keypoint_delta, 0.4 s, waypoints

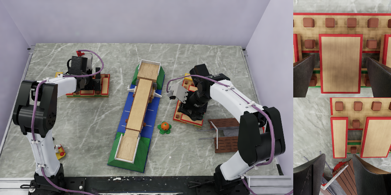R 223 889 471, -23 97 11, 29 -4 95, 46. L -246 946 648, 1 76 65, 100 -2 1, 86. Camera 974, 3 85 52, 100 -3 0

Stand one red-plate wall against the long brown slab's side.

R500500500499500496501500504 L501501499458499502539497502
